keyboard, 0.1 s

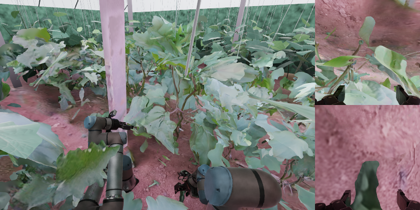R 159 1032 705, -39 90 17, -92 -39 -3, 80. L -206 659 973, 62 48 61, -74 11 66, 88. Camera 1079, 0 45 89, 100 0 0

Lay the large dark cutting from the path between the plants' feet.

R> d2 f6 k1 j1
